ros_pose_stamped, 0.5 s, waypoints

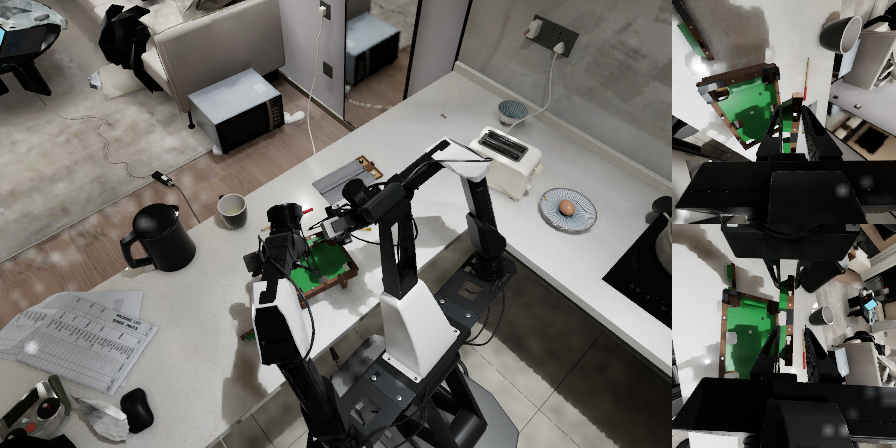R 310 59 248, 59 60 -54, 79 -32 52, 28. L 348 143 223, 50 -18 -84, 79 -31 53, 24. Camera -158 469 1154, 41 -42 -81, -72 -69 0
right_pose: {position: {x: 0.3097, y: 0.0590, z: 0.2484}, orientation: {x: -0.654, y: -0.583, z: -0.480, w: 0.032}}
right_gripper: {position: 0.0281}
left_pose: {position: {x: 0.3479, y: 0.1431, z: 0.2232}, orientation: {x: 0.792, y: 0.543, z: 0.164, w: 0.225}}
left_gripper: {position: 0.0236}

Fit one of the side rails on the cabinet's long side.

right_pose: {position: {x: 0.3316, y: 0.0854, z: 0.2292}, orientation: {x: -0.649, y: -0.591, z: -0.478, w: 0.030}}
left_pose: {position: {x: 0.3476, y: 0.1432, z: 0.2233}, orientation: {x: 0.792, y: 0.543, z: 0.164, w: 0.225}}
left_gripper: {position: 0.0000}
